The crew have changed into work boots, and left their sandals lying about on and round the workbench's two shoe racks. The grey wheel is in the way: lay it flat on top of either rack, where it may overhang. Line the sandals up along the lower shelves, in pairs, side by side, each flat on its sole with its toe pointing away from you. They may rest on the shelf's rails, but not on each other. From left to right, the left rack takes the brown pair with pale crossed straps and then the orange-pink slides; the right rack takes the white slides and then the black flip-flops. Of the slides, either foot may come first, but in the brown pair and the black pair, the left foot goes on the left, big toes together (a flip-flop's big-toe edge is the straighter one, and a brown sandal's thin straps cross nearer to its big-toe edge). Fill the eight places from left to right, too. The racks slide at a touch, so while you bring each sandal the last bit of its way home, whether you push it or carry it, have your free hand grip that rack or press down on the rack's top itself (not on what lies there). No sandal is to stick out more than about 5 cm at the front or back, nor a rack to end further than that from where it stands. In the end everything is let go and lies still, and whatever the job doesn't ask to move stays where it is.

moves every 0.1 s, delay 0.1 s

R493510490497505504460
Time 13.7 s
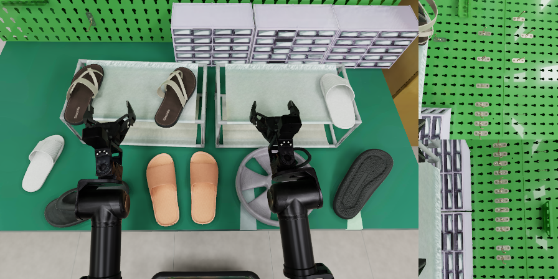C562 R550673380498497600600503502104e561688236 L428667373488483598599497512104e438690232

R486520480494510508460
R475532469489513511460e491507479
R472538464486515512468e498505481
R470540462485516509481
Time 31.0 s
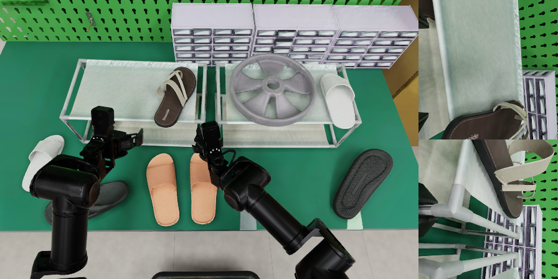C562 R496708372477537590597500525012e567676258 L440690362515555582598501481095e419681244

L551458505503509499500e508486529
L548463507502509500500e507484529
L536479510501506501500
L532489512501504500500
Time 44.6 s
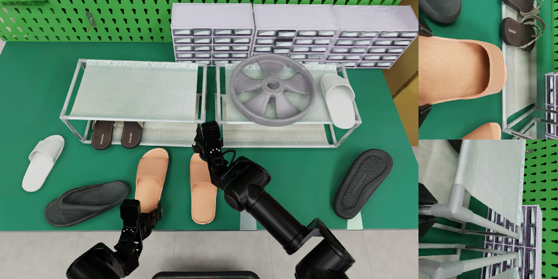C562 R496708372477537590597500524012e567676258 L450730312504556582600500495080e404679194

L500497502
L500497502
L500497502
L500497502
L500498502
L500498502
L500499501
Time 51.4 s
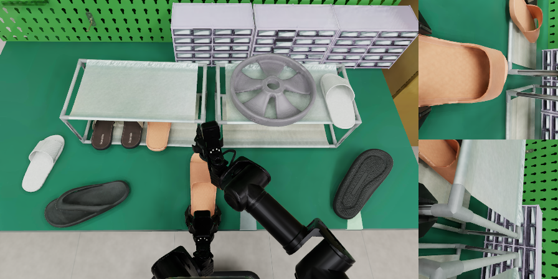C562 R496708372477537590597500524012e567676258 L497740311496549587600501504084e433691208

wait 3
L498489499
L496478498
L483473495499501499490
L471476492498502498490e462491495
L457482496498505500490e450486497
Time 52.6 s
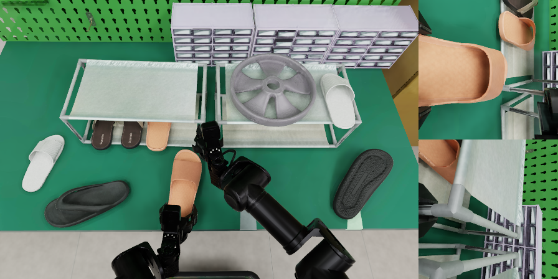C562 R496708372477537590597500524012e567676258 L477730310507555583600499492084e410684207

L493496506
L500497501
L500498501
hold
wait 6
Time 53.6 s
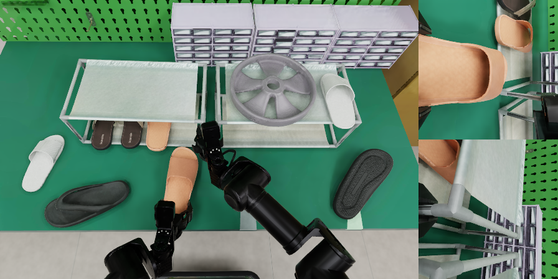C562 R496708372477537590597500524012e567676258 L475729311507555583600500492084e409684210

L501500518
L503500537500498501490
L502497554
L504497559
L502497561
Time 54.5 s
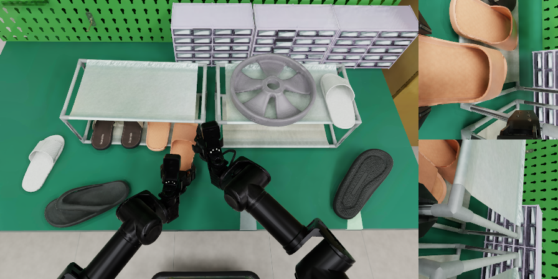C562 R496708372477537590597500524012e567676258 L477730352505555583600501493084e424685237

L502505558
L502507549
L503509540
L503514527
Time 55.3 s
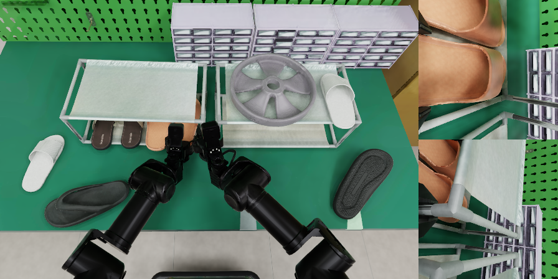C562 R496708372477537590597500524012e567676258 L478736377505555583600499494092e438678257

hold
L500502498
L500503498
L500503498
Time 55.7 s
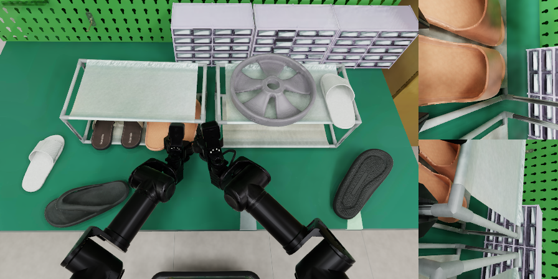C562 R496708372477537590597500524012e567676258 L478736377505555584600501494095e437677258

L500502499
hold
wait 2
L499491486
L498482472
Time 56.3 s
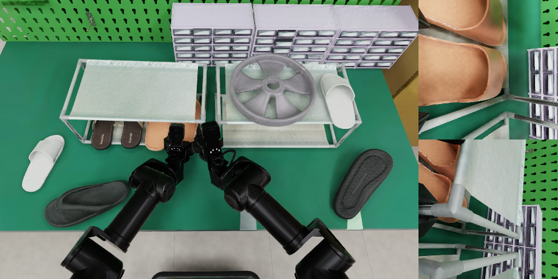C562 R496708372477537590597500524012e567676258 L478735375504555583600501495095e434678255

L484479465500501498500
L471480464499501497500
L448484468499499498500
L439487472499499497500
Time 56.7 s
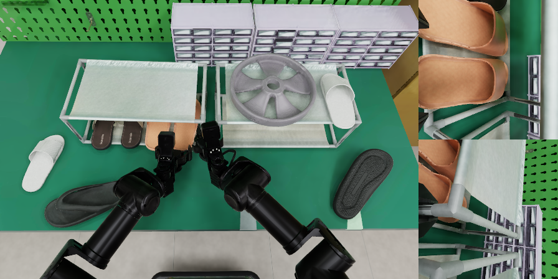C562 R496708372477537590597500524012e567676258 L468727361507556582600497494095e418680244

L430491476498499498500
L428492478498499499500
L427493480498499500500
L428494481
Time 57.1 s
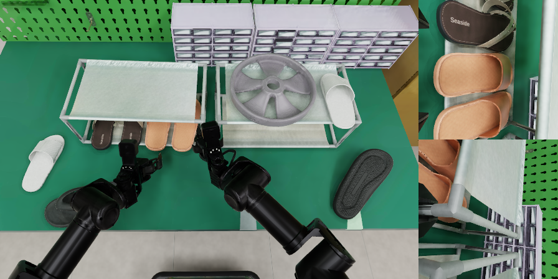C562 R496708372477537590597500524012e567676258 L444725353508558581600494494095e401676233

L428493482498500501500
L427494482
L426493483498500502500
L427496481497500502500
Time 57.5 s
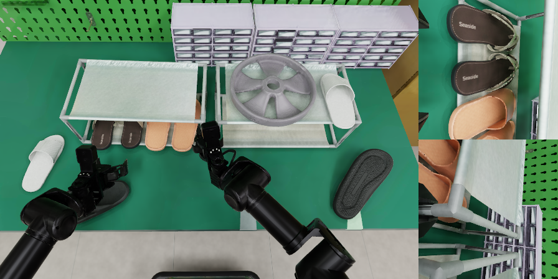C562 R496708372477537590597500524012e567676258 L416722345509560579600494493095e386664223

L427495481497500503500e477469481
L427495481497500503500e481471483
L427495481497499502500
L425495481498499503500
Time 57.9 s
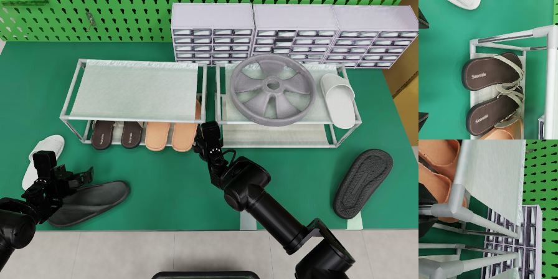C562 R496708372477537590597500524012e567676258 L385720337509564576600495492095e376650216

L426496479498499503500
L427497478497498503500
L430499479498497502500
L432500481499496502500
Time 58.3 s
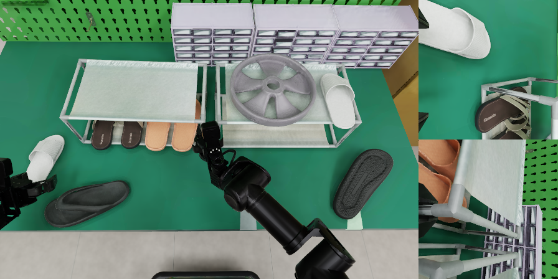C562 R496708372477537590597500524012e567676258 L358718329507566575600498493095e373642214

L446507487499495503500
L460510494500495503500
L482507500
L494502501
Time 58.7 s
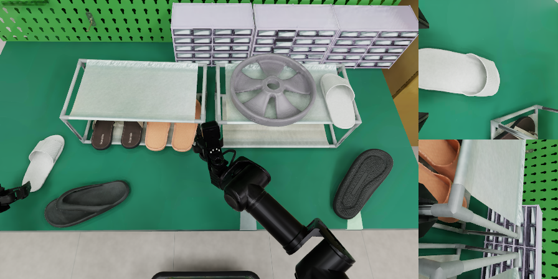C562 R496708372477537590597500524012e567676258 L341722324500567574600501499095e373642214

L500498502
hold
hold
hold
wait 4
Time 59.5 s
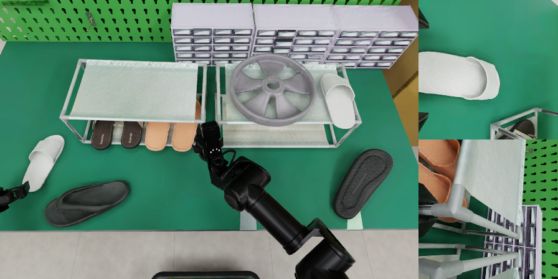C562 R496708372477537590597500524012e567676258 L341721325500567575600501499095e373644215

L502512507
L503523514
L505528519
L504525522500500499500
L503523521
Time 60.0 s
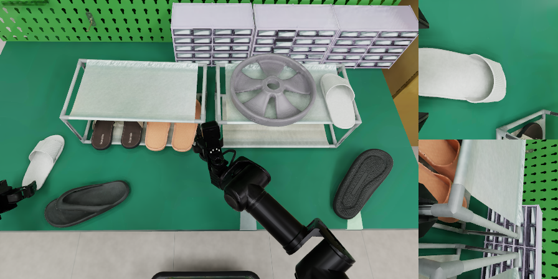C562 R496708372477537590597500524012e567676258 L341732330500567574600501498095e378652223

L503522520
L502519518
L501518516
L500509510501500499460
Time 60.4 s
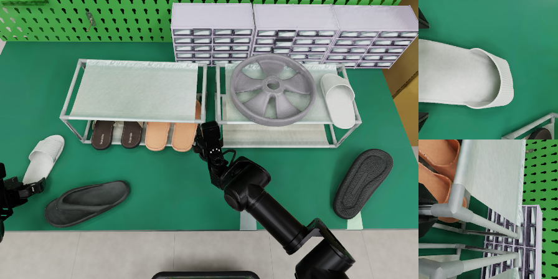C562 R496708372477537590597500524012e567676258 L342741336501567574600501498095e384659233

L500501505501500499460
L500499501500500500460
L501502499499500500460
L501502499499500500460
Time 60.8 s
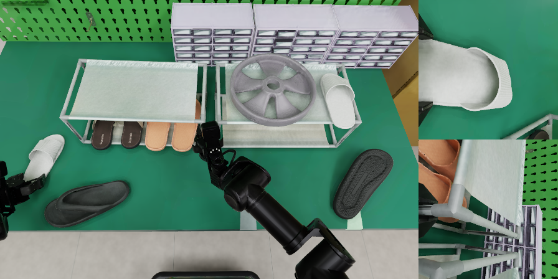C562 R496708372477537590597500524012e567676258 L342741338501566575600500498074e386660236

L501502498499500500460
L501502498
L500502498
L500502499
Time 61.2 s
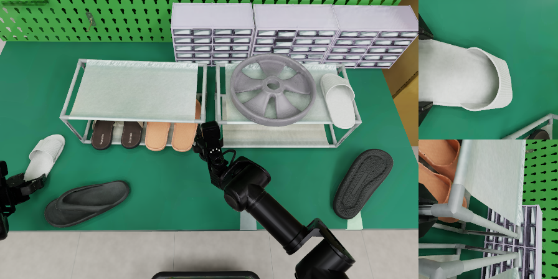C562 R496708372477537590597500524012e567676258 L342741338501567575600500498074e386660236

L500502499
L500502499
L500502499
L500502499
L500502499
L500502499
L500502499
L500502499
L500502499
L500502499
L502487497
L505472496500498500490
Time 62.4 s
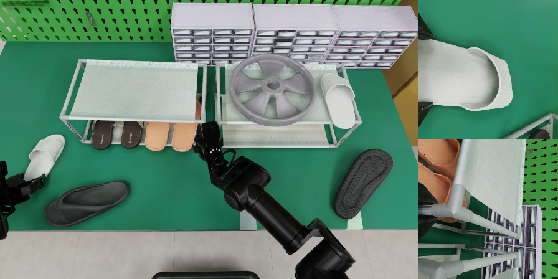C562 R496708372477537590597500524012e567676258 L343740337501567574600499499074e384658232

L516460491501494501490
L529458485502491501490
L546467475500490501490
L552474470498488501490
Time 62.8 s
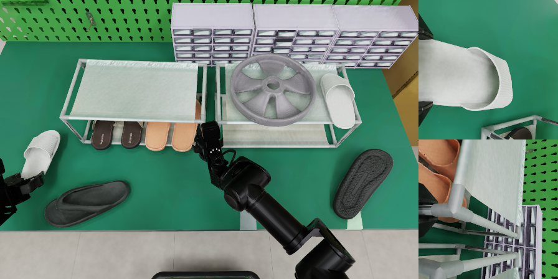C562 R496708372477537590597500524012e567676258 L352725332489566574599500515074e377652217

L560481470498488500490
L561483472499488500490e510514465
L566490478501492499490e516524473
L568491485502495499490
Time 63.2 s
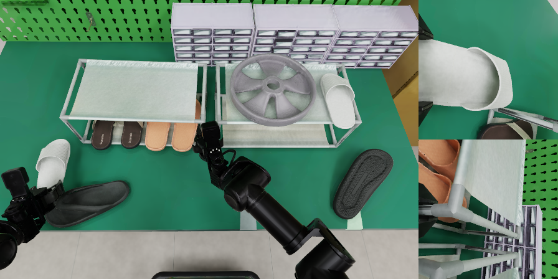C562 R496708372477537590597500524012e567676258 L375721320476569568595502531074e378653203

L570494491503496499490
L572496494503498499490
L573498496503499499490
L572498498503498498490
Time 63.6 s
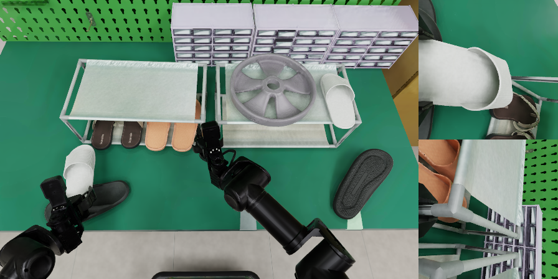C562 R496708372477537590597500524012e567676258 L402721315471567568593503536074e386664201

L573500498502498498490
L573499498502498498490
L573500498502498498490e546538509
L573502497501498498490e552537508
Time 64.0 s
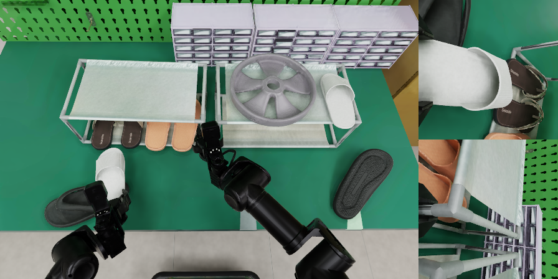C562 R496708372477537590597500524012e567676258 L429723313468566568591502540074e400677204

L573504496501497497490
L570505497501496498490
L567512496501496498490
L564517496501497498490e555516504
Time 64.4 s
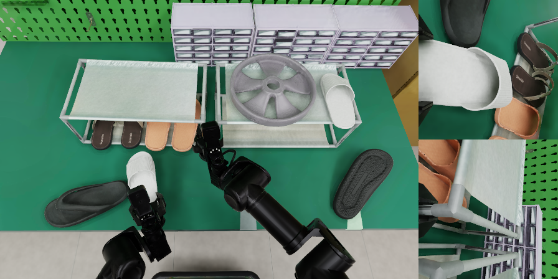C562 R496708372477537590597500524012e567676258 L456726312466566567589501545074e420688207

L546524495499498499490e542510501
L530528497499498499490
L509526501
L503522501
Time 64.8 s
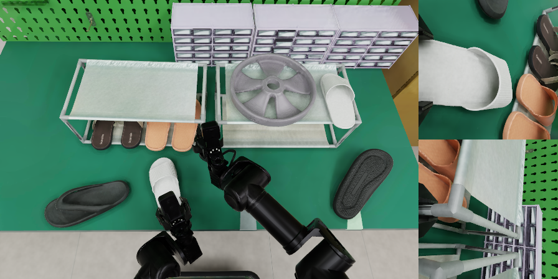C562 R496708372477537590597500524012e567676258 L470737310465567565588501547074e433691207

L497510502500499500514
L498502502500499499514e496500504
L498498502501499499512e496500504
L497497503
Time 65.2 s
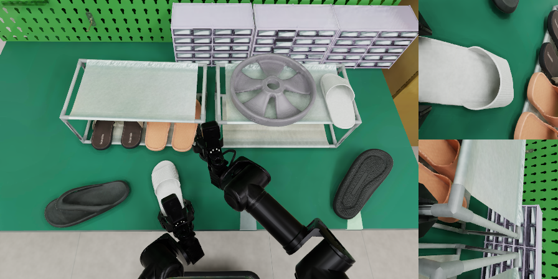C562 R496708372477537590597500524012e567676258 L470740310465567565588500547086e434692208

L497498502
L497498503
L497498502
L498499501
hold
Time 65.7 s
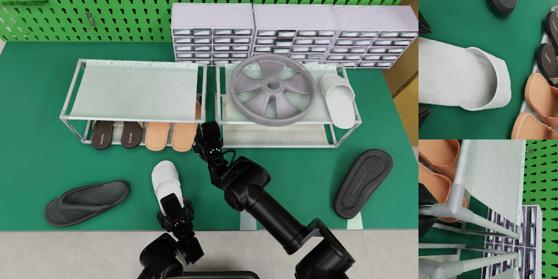C562 R496708372477537590597500524012e567676258 L470740310465567565588500547086e433692208

hold
hold
L503486493
L507472485
L510461493503504499460
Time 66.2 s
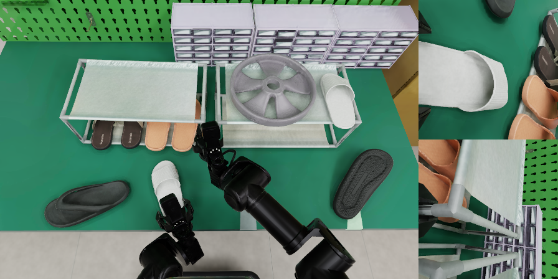C562 R496708372477537590597500524012e567676258 L470734308464567565588500548086e432691208

L508456504506507498460
R500500500500500500517e505495505 L501450524510511497460
R500500500500500500517e506494506 L498446538513515496470
R500500501500500499514 L493446548515515498482
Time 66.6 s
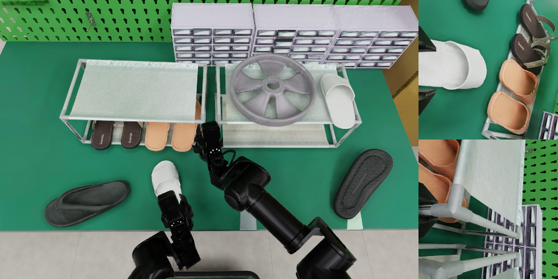C562 R495707372477537590597500525023e568675258 L473716315478560577594491533037e425690211

R501503499499500500505 L494448550515515499491e475492528
R504496484499500500540 L497451552513517499500
R507490468499500500540 L498452554512517499500
R504496451502498496540 L505458556512518501500
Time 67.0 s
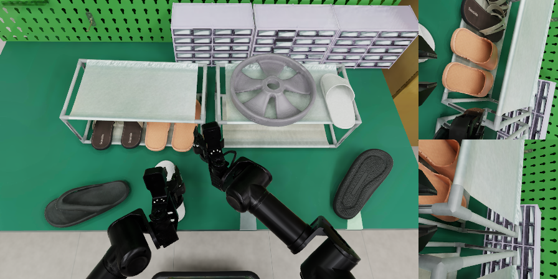C562 R497705367478537590597499524057e572676256 L472697335501545589599485507029e415686224

R499505441504496492539 L513465556510519502500
R487515431501496495528 L525480550506519505500
R480516427498497499516 L534490546505519507500
R474517426495498501500 L535501534503516508500
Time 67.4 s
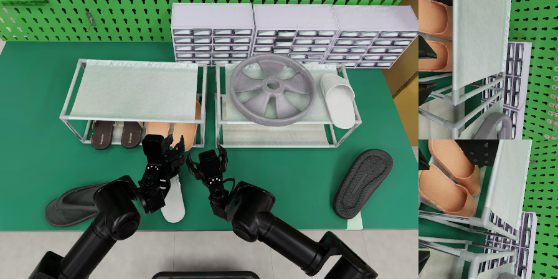C562 R495707343478535591596492526096e580680246 L482689355524536590597491477029e412680240

R473519428494499502500 L529505524502512507500
R470519429493499503500 L518505511500507504500
R468521429491499503500 L507502504
R469523433491498502500 L502500501
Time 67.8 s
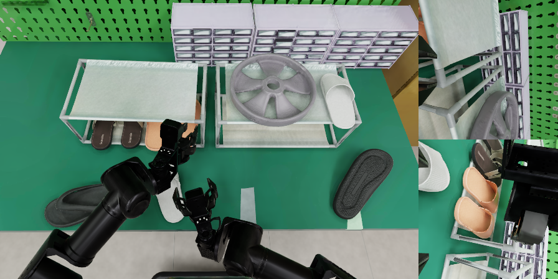C562 R485713317477541588596496527096e578686234 L488690361531537587594498467029e415677249

R469525437491498502500 L502501499
R474527453492498501500e484510477 L503501499
R478528467493498500500e484507483 L502501499
R490519483496499500500 L502501499
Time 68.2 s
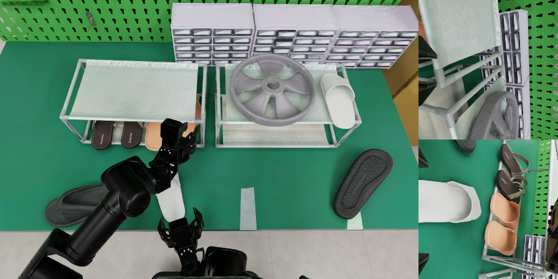C562 R476722299475549584596499529096e573689226 L489690361531537587594497467029e415677249

R496508491
R499503497
R499503497
R499503497
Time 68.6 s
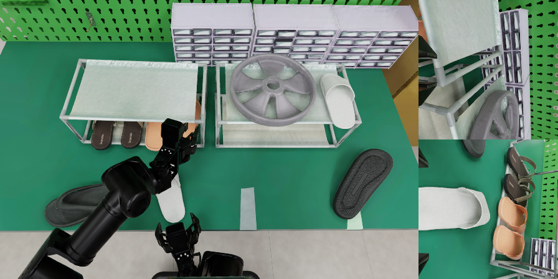C562 R475723297475550583596500529096e572690225 L489690361532537587594497467029e415677249

R500502498
hold
hold
hold
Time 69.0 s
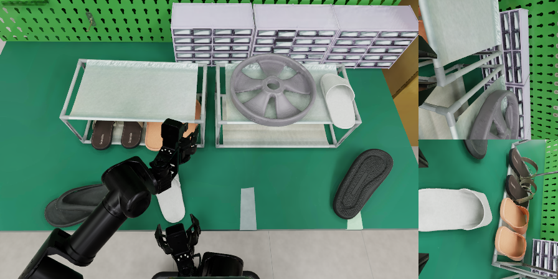C562 R475724297475550583596500529096e571690225 L489690361532537587594497467029e415677249

hold
R497513510
R493526520500501500500
R493531524
R493530523
R495527521
